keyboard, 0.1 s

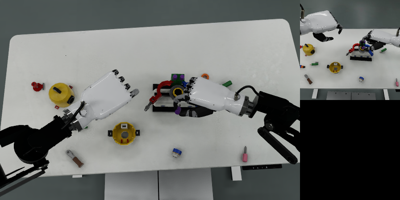R 75 710 191, -76 50 -41, -64 -45 63, 13, tips -41 131 185, -46 166 205, -49 122 151, -69 128 142, -89 134 133. L -60 644 204, 41 89 19, 76 -45 47, 31, tips 37 95 198, 41 162 211, 44 111 155, 65 115 148, 87 119 142. Camera 959, 0 95 30, 100 0 0

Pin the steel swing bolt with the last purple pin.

R> a4 r5 w2 e1 j1 x13 L> d5 r2 w1 i1 e1 z6
